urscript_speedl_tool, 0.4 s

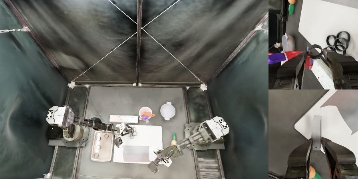R 181 1185 65, -1 100 -2, -73 1 69, 17. L -15 1150 236, 84 55 0, -52 80 -28, 30. Camera 1234, 0 89 45, 100 0 0

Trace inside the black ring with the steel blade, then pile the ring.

speedl(in_tool([0.003, -0.015, 0.042, 0.00, 0.01, -0.08]), a=5) # right
rq_move(255) # right
speedl(in_tool([-0.023, 0.018, -0.011, -0.44, -0.17, -0.24]), a=5) # left
rq_move(200) # left
